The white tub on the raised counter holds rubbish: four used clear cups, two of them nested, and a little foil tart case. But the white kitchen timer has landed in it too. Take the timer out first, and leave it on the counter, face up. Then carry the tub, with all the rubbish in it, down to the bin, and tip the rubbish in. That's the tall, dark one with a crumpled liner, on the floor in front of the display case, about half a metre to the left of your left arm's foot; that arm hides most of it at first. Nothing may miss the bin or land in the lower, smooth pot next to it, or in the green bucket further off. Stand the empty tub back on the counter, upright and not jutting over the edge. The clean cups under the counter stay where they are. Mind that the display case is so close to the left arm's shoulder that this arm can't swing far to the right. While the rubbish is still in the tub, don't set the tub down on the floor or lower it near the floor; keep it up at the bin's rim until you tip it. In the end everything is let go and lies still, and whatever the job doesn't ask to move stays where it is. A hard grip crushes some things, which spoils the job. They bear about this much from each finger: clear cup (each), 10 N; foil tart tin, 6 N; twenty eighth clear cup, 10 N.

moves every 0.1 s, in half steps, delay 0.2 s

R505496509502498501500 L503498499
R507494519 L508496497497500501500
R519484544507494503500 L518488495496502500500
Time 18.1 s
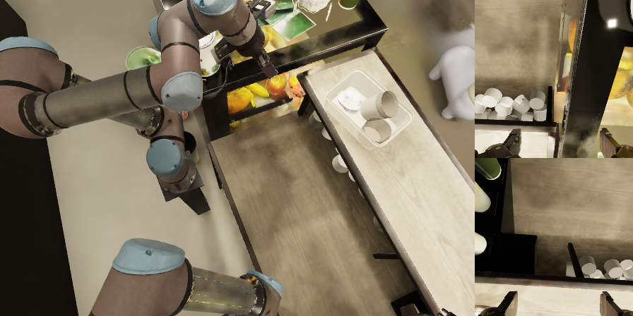C570 R601658211542588519458500591088 L525657376543588521457499590088

R528476568511492505500 L528482491493504501500
R541466607515488509500 L543474487488506501500
R551458638519486511500 L558466485486506502500
R554454668520484514500 L576458483481508502500
R557450687522484515500 L591452480479510503500
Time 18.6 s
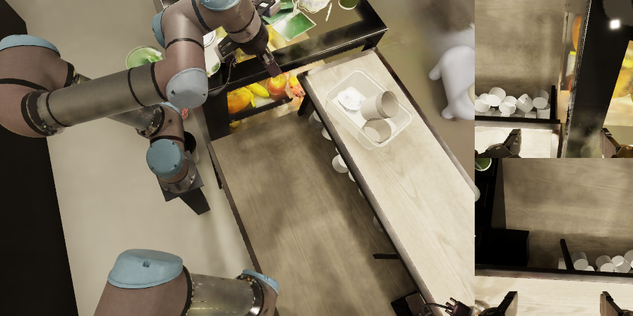C570 R604655218540588524455496589088 L528656375542589518458501591088

R552452701521484516500 L606448481474510503500
R546454709521484516500 L617446481472512503500
R539458714520486518500 L627446484471512502500
R531460717518486517500 L634448487469512501500
R524464719518488517500 L638452493470512499500
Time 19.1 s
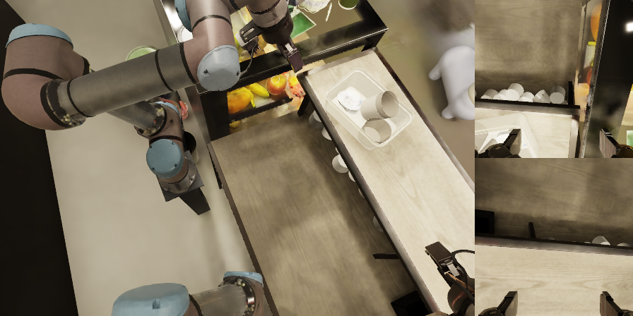C570 R612648245530588537449482584088 L542649373542591506462511592088

R517468720517490517500 L640456497468512498500
R509472723516490518500 L642460502469512496500
R503474722516492518500 L642464507469512496500
R494476722514492517500 L638470511469510496500
R488480721514494517500 L634474516469510495500
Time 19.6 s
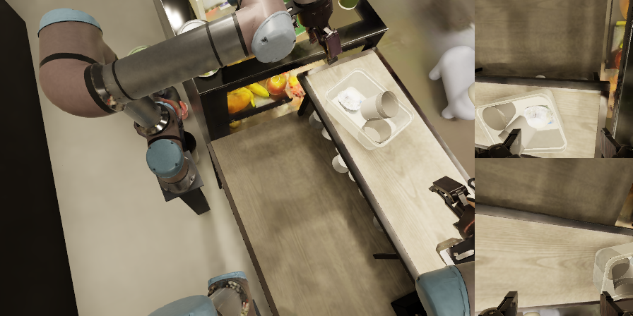C570 R615643278520586546446470579088 L563642371542590489468526591088

R480482720514494517500 L621480519471508495500
R475486715514496517500 L610486520474508495500
R472488694512496517500 L593490519478506494500
R470492674509498513500 L577494518482506496500
R475494634508498510500 L559496514486504496500
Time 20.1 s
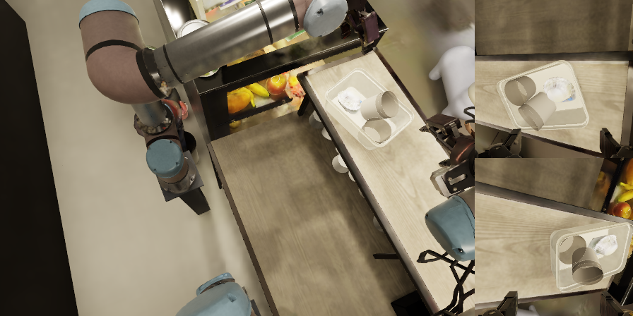C570 R614640310510584553446460574088 L582638373543586473473541587088

R479496603506498507500 L543496511490504498500
R487498567504500506500 L527498508494502499500
R492500540 L517498506
R496500522 L510500502
R499500511 L505500503
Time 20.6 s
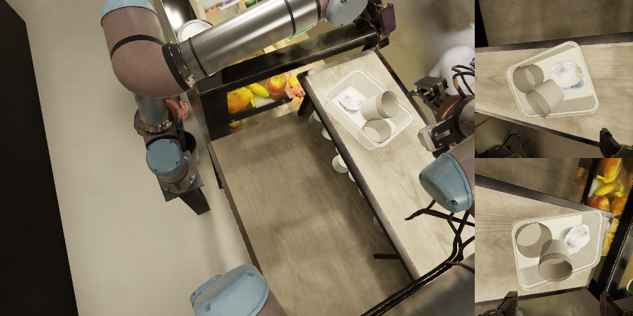C570 R610639330505582556448454572088 L590637375544583466476547585088

R499500506
hold
hold
hold
hold
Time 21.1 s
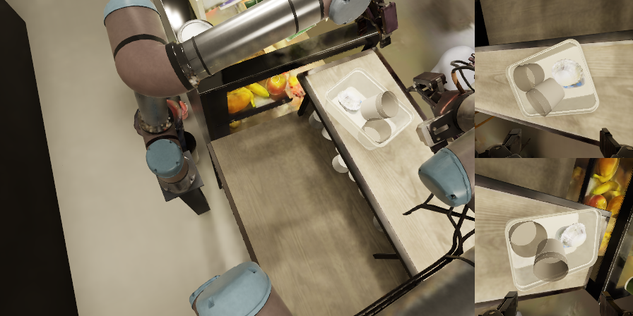C570 R610639332505582557449453572088 L591637376543583466476548585088

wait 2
L498504495499496502500
L498506490497492505500
L494516480493480515500
L492524470490470522500
L486536454486452535500
L482548443482438544500
L476556434481424551500
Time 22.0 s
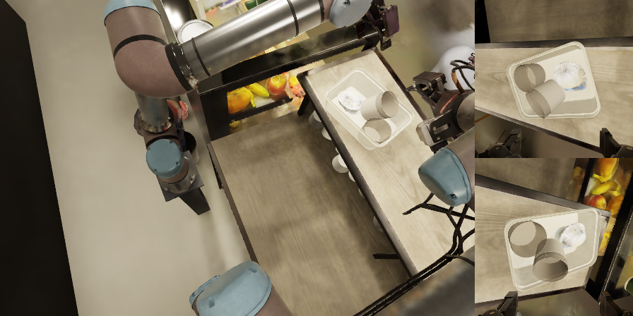C570 R610639332505582557449453572088 L591639374542584466468548581088

L472562427481414555500
L466564427485408557500
L464564426487404556500
L458564428493400554500
L457562431496398551500
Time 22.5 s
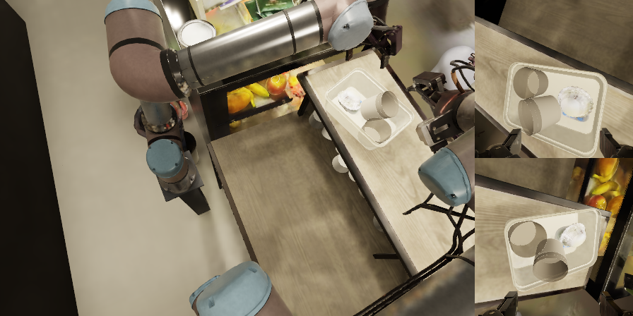C570 R610639332505582557449453572088 L588647364531591472428541556088

L453560434500396548500
L452558436503394546500
L451556440507392541500
L447554442511392538500
L447552447515392534500
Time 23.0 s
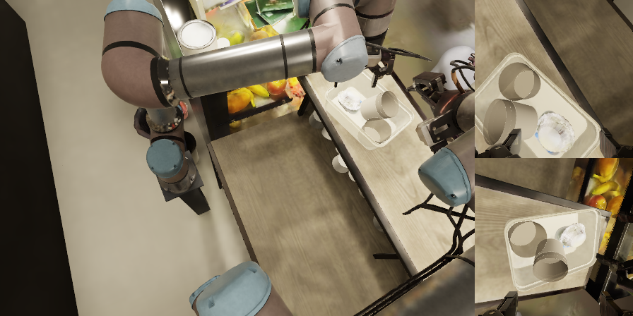C570 R610639332505582557449453572088 L581656354517597482402519509088

L448548451517394530500
L451542458518404524500
L457536465518414517500
L466526473516432512500
L473520481514448509500
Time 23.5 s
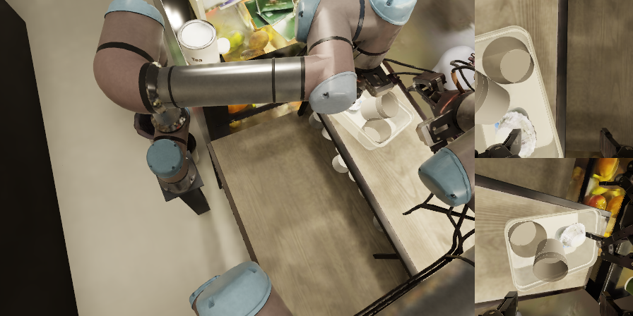C570 R610639332505582557449453572088 L574664346506600496410503456088

L484512488509468504500
L488508492505480503500
L493504497504490502500
L495502497
hold
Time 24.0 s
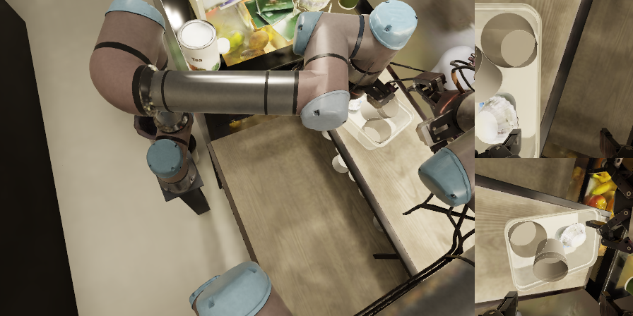C570 R610639332505582557449453572088 L571666343502600503424503435088

hold
hold
hold
hold
hold
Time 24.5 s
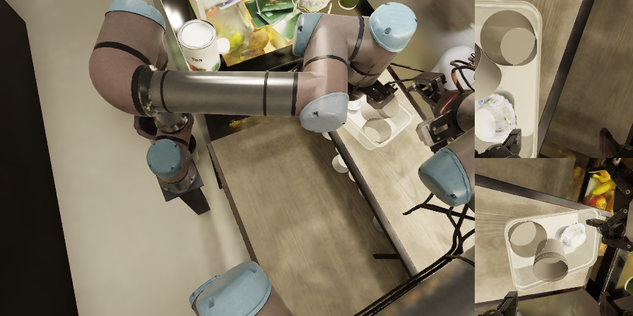C570 R610639332505582557449453572088 L570667343501600504425503434088

hold
L502510501
L504520502
L506540501
L508556502
L508560502
L505558503
L510548507
L513538510
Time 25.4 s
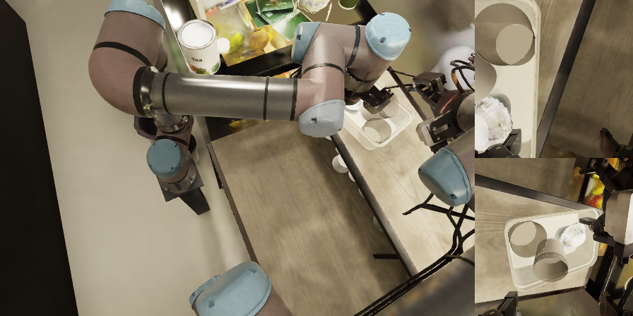C570 R610639332505582557449453572088 L571672343501600504425503434088

L520526518
L527518523
L531510528
L537504530
L537502530
